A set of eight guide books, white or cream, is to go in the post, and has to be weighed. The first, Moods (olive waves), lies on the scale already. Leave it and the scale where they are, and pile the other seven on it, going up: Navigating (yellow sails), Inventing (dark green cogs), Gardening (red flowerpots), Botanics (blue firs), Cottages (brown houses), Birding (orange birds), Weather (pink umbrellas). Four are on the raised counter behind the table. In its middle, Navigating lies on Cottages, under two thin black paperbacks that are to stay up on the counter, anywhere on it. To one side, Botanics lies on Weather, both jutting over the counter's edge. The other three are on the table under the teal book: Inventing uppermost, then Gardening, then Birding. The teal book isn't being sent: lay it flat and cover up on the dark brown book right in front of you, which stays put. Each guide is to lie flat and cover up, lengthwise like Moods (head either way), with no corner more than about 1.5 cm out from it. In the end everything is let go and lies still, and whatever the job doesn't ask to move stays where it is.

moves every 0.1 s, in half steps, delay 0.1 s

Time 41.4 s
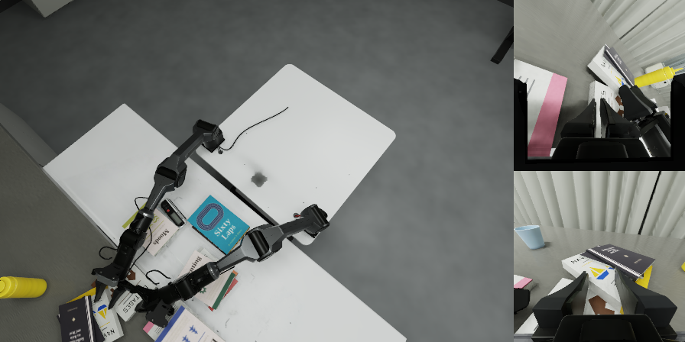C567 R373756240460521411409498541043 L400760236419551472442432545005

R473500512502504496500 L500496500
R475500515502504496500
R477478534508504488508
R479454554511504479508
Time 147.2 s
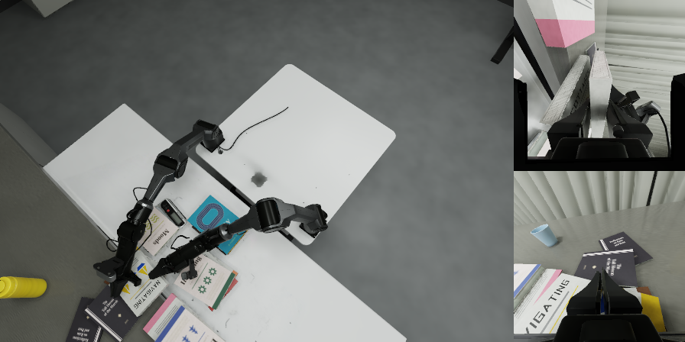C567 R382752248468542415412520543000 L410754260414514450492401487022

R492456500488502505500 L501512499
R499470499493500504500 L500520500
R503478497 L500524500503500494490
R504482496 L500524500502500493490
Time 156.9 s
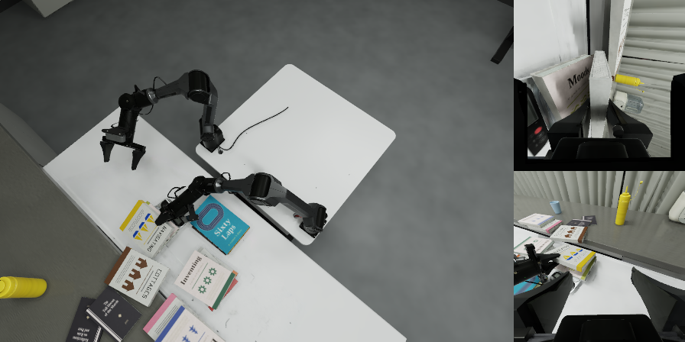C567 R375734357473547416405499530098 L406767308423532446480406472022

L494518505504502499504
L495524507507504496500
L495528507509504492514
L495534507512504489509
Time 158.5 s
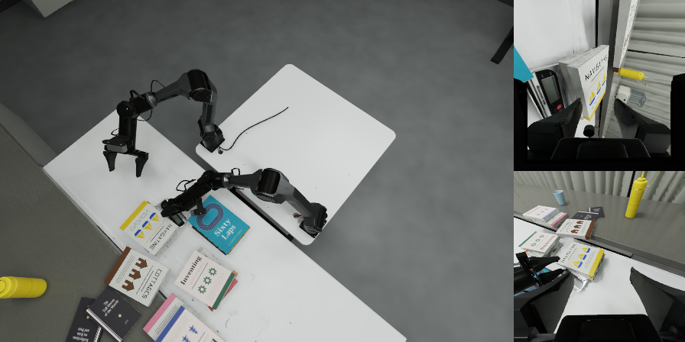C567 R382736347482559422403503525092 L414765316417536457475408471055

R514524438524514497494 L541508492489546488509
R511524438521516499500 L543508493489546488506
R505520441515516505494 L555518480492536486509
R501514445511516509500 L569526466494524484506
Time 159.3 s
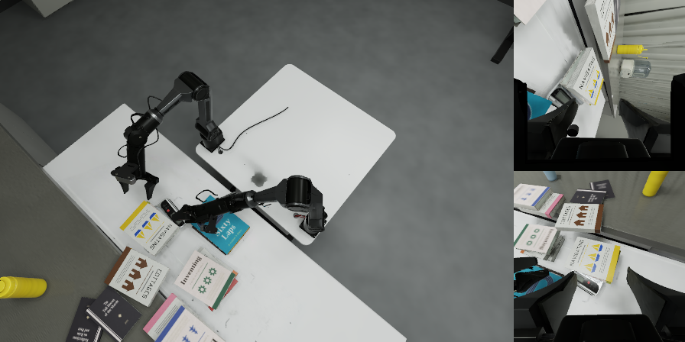C567 R393743329481574435405504532083 L430757308408537483464407492068

R489496450495514518492 L574548432505478487506
R489492447494512520492 L574544427505476490506
R488490446492512521500 L572544428503476492500
R488488443488510522500 L574544427503474492500
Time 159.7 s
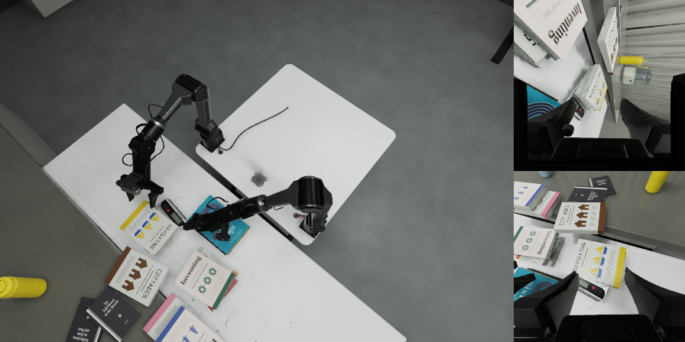C567 R397746322477575438407502537076 L441758299411539477463408489074

R490484442485510522500 L574544427503474489500
R490480439483508523500 L574544427503474489500
R493480439481506523493 L575546425503474489506
R493476436478504523493 L577550427503474489506
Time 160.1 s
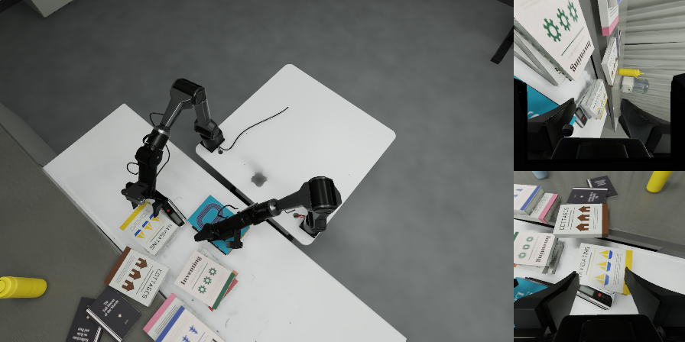C567 R400748315472574439409501543073 L452758289414539469463408487076

R494474435478502523500 L577550427503476489500
R497478435478500520495 L578548428503476489500
R499478433478500520500 L578548428505476487500
R500476432475498520500 L575550431506476489500
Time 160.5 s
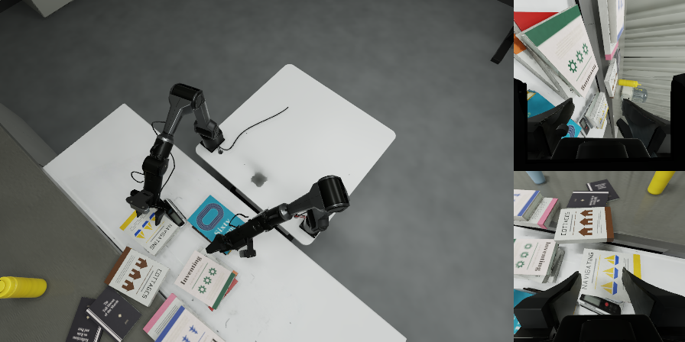C567 R403752308469572438411502546065 L464758279417539460464408485079

R500478432478496520500 L576552432508476488505
R501480431478494520500 L578554434509476486505
R501480431479492519500 L578556434509476486500
R503482432481492518494 L578556434510476488500
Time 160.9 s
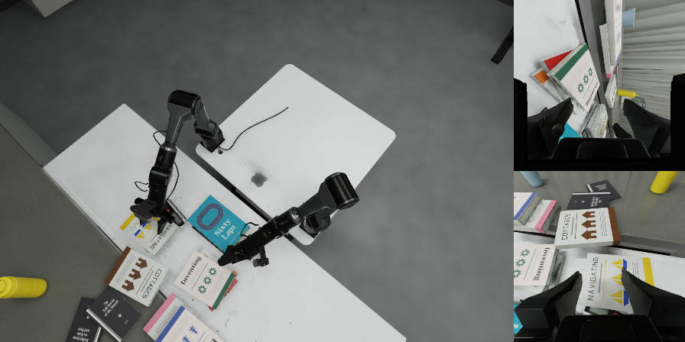C567 R405756301466570438413502550065 L475758269421539452464408484084

R503484432482490516494 L579558435510474488500
R504486434482490516500 L579556435512474489500
R504490434484490518500 L566574448520474495500
R506488435485490516500 L551588458528476501500
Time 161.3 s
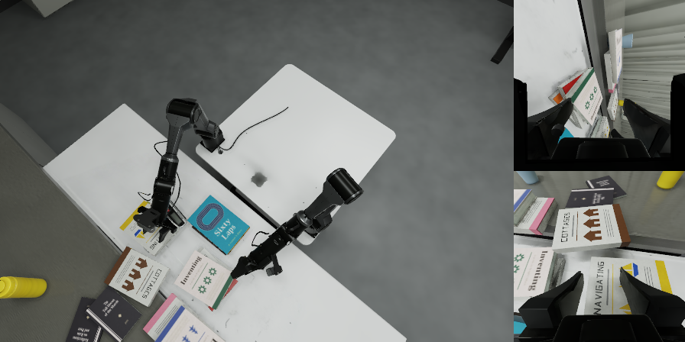C567 R405762295464571439415501552060 L486760259427540445464409481084

R505484438485488516500 L538592470531476507500
R505472449484486515500 L526578478527480505500
R505468455484486515495 L518572487524482505500
R505464455484486515495 L513570491524482505500
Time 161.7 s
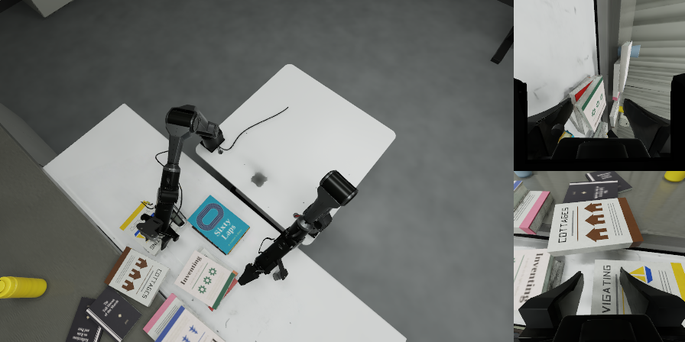C567 R406767291463571440416501554058 L489766257428541445470409472084

R505464455485486516500 L512572492524482505500
R506464459485484516500 L513568491522482504500
R504462463485484516500 L514564492520482504500
R503462465485484516500 L514564492520482504500
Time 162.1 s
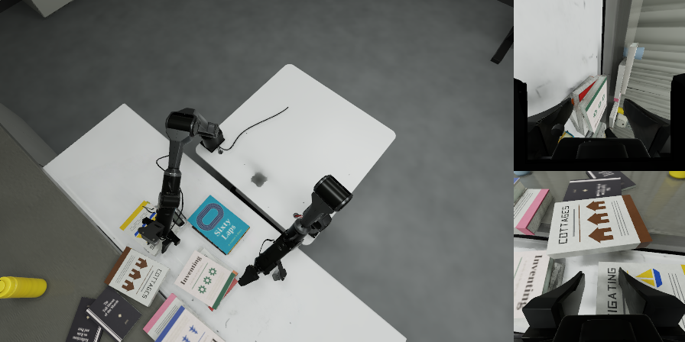C567 R407770288463571441416501554056 L488770257427541446474409467084

R503460462484484515500 L517564492521482502500
R506458459484484515500 L520562492520482501500
R506456465484484515500 L522556491518482499500
R504452469485484516500 L522550491514484498500
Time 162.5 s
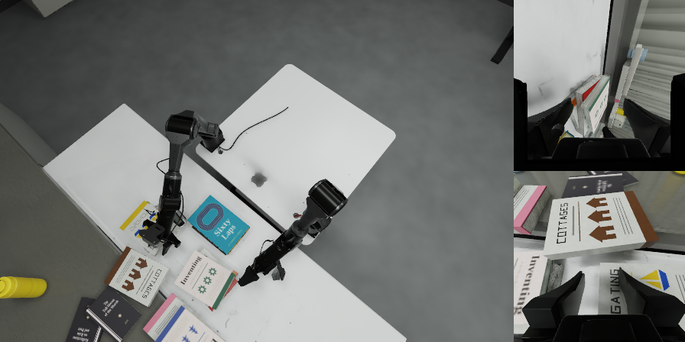C567 R407772286462571441416501554056 L487773258426541446478410463084

R504448472485484516500 L522546491513484496500
R503448473485484516500 L523546490512484495500
R501448475485484516500 L523546490513484493500
R501448475485484516500 L523546490513484493500
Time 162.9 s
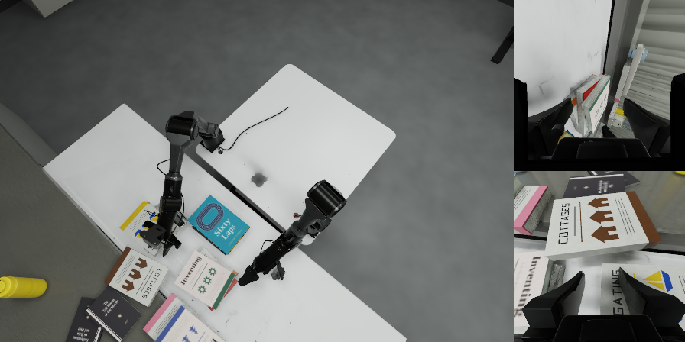C567 R407771285462570440416500554056 L487774258426541446479410461084

R502454479485486514500 L520538490510486493500
R502462485490488509500 L514526492507490496500
R500474492493494507500 L509514495503494497500
R500488497 L504506496
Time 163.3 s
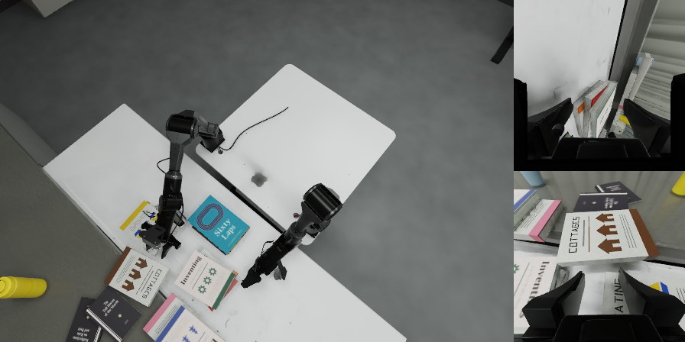C567 R407766283462565434413499549056 L490778257431545444479413456084

hold
hold
hold
hold
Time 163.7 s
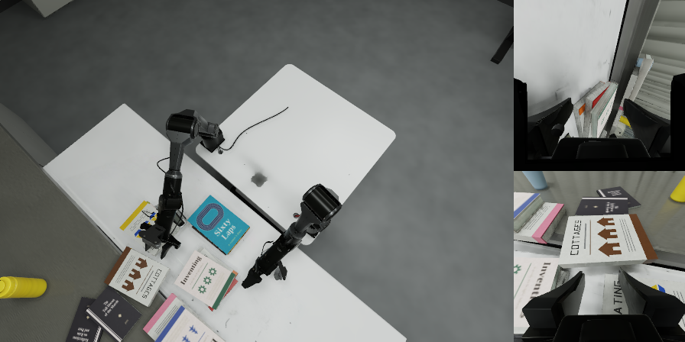C567 R407765282462564433412498548056 L490778257431545443479413456084

R497508494
R493512487
R491518481
R488524481
R485522478
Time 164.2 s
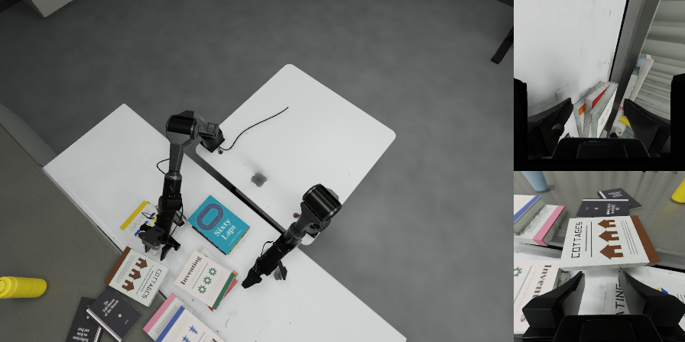C567 R407766280462563433412499548056 L490778257431545443479413456084

R484514474
R480508469
R477508472
R477512475
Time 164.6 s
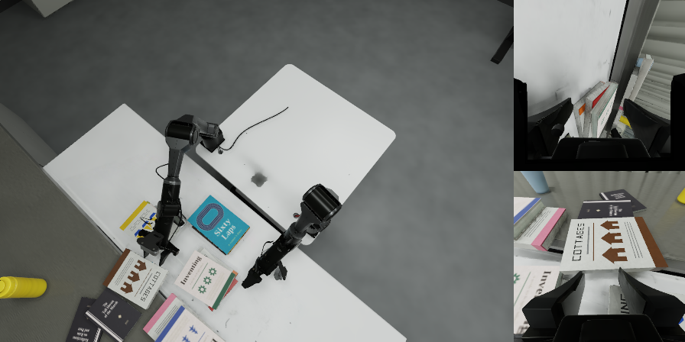C567 R406766275463562431412500547056 L490778257431545444479413456084

R476514476
R479518486
R483520496
R506504519506502495504
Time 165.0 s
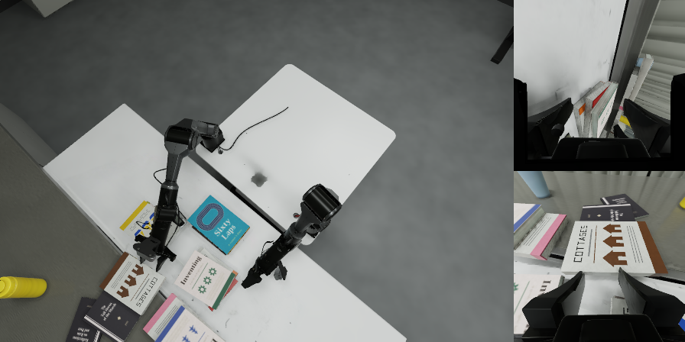C567 R404765271463562431412499547056 L490778257431545444479413456084

R525488534507502490500
R551480535508502482509
R570468526506502480507
R583474505505500476511
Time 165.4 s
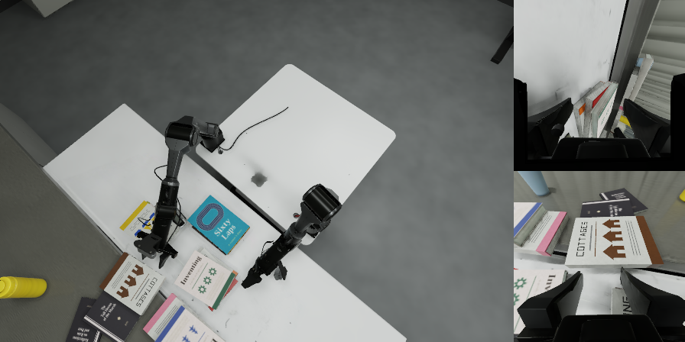C567 R410762275466567434413504549065 L490778257431545444479413456084

R588484490507500475508
R586486478505500473510
R586492475505502473507
R583514475507500475510
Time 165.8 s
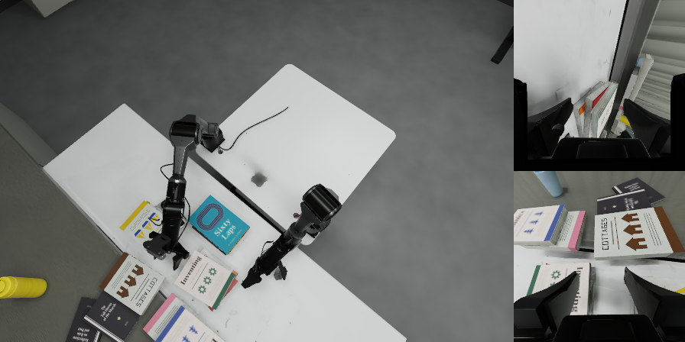C567 R424757272475571435414515549078 L490778257431545444479413456084

R582530477508500473507
R560552483507502478505
R539562489505502482500
R520562492503502486500
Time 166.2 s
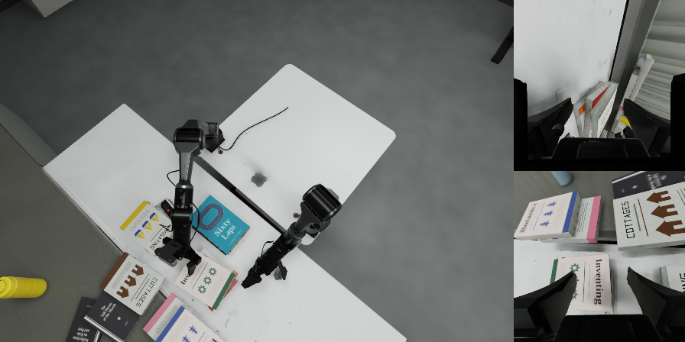C567 R434763269483576437417523550086 L490778257431545444479413456084

R512544495502500490500
R509538495502500493500
R507534496500500494500
R506534497
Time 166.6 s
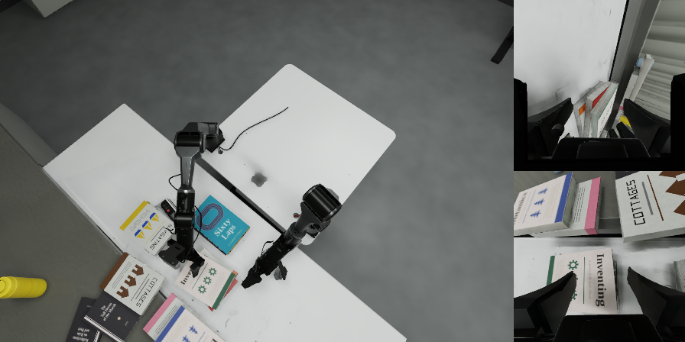C567 R435768268485577438418525551086 L490778257431545444479413456084

R506534497500502494500
R506532497500502494500
R506528497500500494500
R506528497
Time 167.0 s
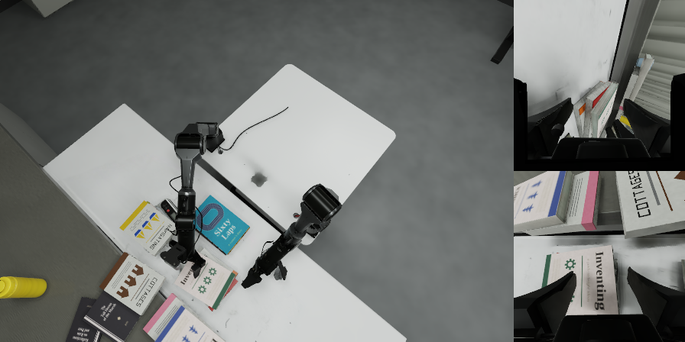C567 R436772268486577438418526551086 L490778257431545444479413456084

R507528499500500494500
R504524499
R503518500
R503512500
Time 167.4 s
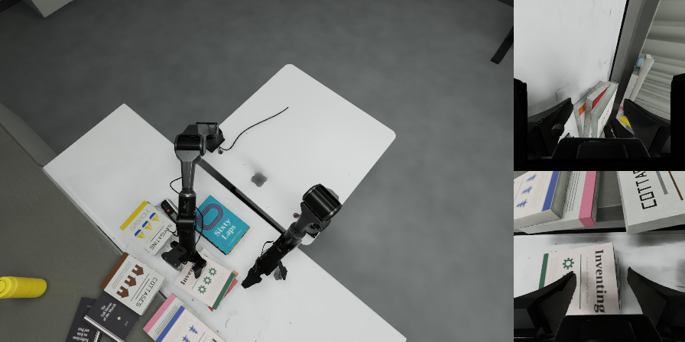C567 R436774268486577438419527551086 L490778257431545444479413456084

R503510500
R501510501
R501508501
R500506500
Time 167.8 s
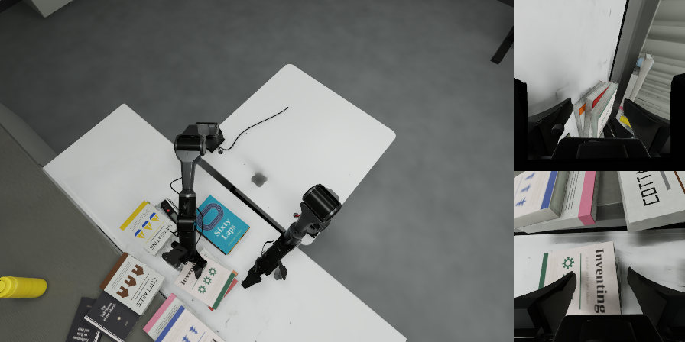C567 R437775268487577438419528552086 L490778257431545444479413456084

hold
hold
hold
hold
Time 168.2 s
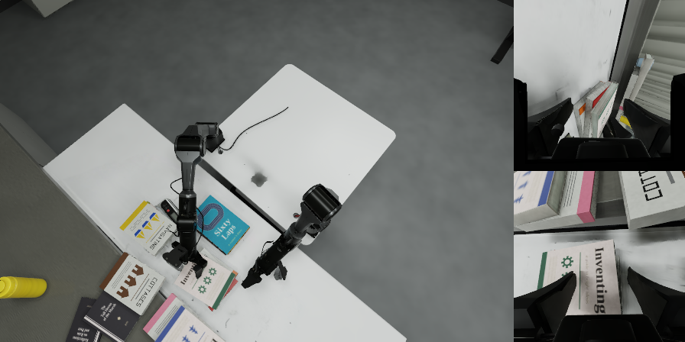C567 R437776268488578438419528551086 L490778257431545444479413456084

hold
R509498495
R519498488
R523498484
R530494483
R529494484
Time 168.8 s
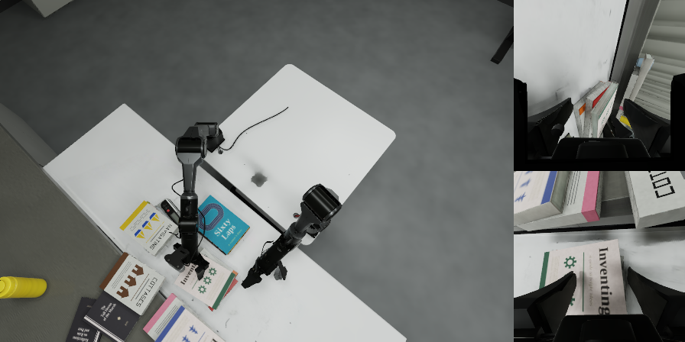C567 R440776266488577438419529551086 L490778257431545444479413456084

R527494486
R535494484
R539492483
R542494483
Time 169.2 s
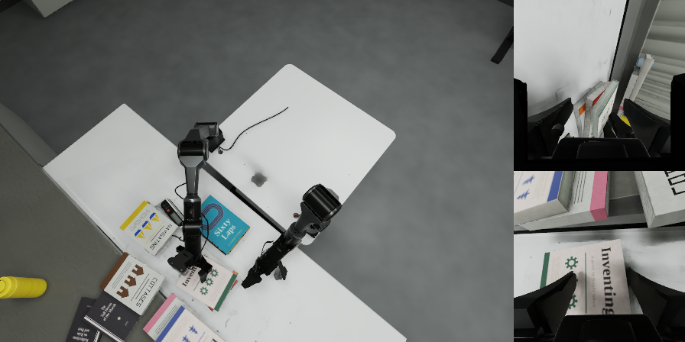C567 R443777264487578438419527552086 L490778257431545444479413456084

R542492483
R542490483
R540490485
R532488490
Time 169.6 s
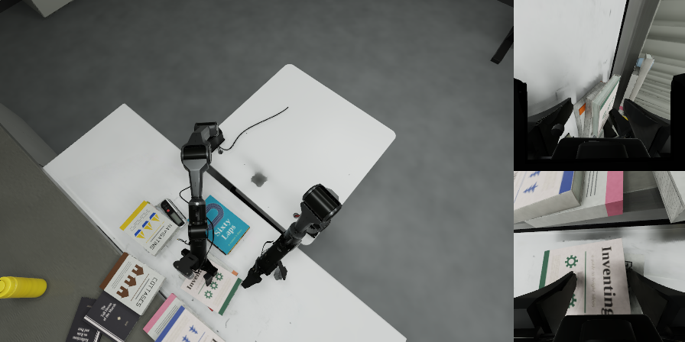C567 R447777261487578439419527552086 L490778257431545444479413456084

R529488490
R526486490
R527488488
R529488490
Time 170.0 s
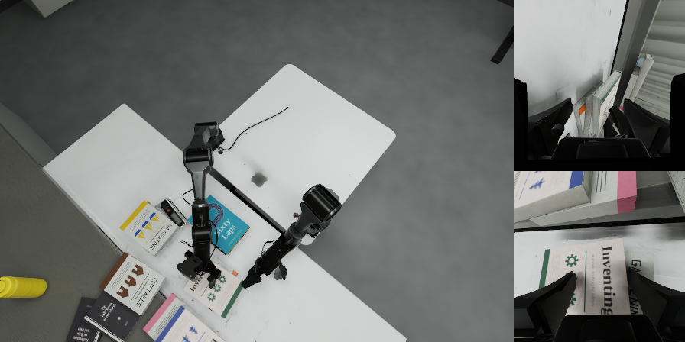C567 R450777259487578439419527552086 L490778257431545444479413456084

R530488491
R529486493
R526486493
R520486495
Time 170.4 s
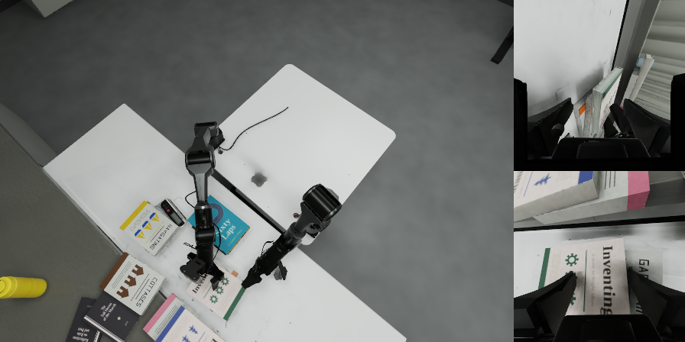C567 R453777258487578439419527552086 L490778257431545444479413456084

R516486496
R513486499
R511486500
R511486500
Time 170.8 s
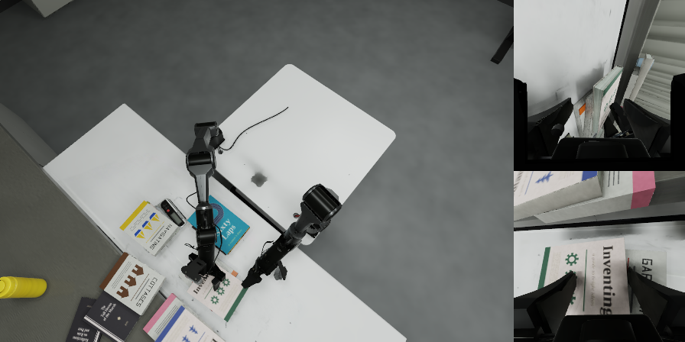C567 R453778258487578439419527552086 L490778257431545444479413456084

R513486499
R510486499
R506486500
R501490499
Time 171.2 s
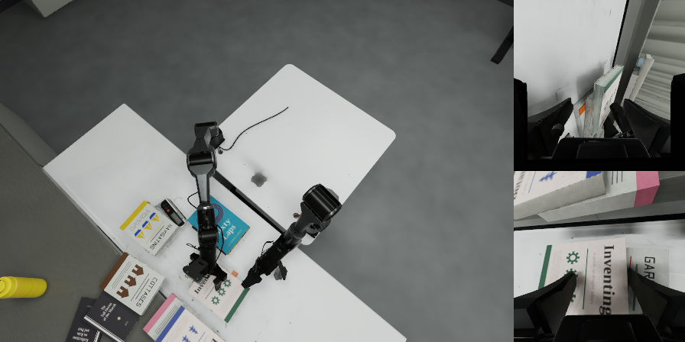C567 R455777258487578439419527552086 L490778257431545444479413456084

R496490498
R496490498
R497492500
R497494500
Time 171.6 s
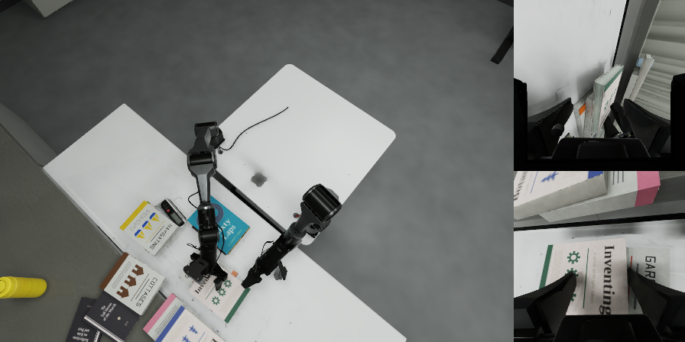C567 R455777258487578439419527552086 L490778257431545444479413456084

R497494500
R497494500
R497496500
hold
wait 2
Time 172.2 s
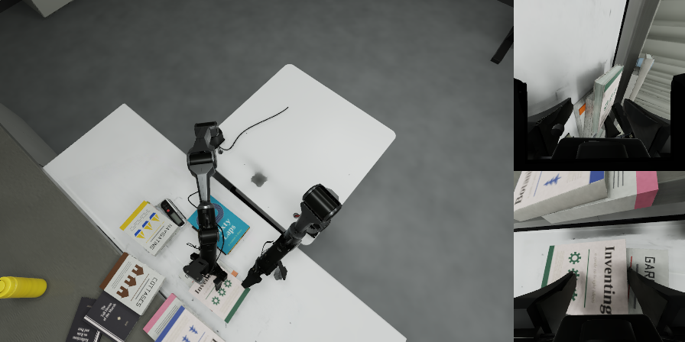C567 R455776258487578438419528552086 L490778257431545444479413456084

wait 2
R488478514500498503500 L496500493499500501500
R480452529500498508500 L491498484497502503500
R473436541500496511500 L487498477
R477458532502498509500 L488494484
R476468536504498510500 L487492482496502504500
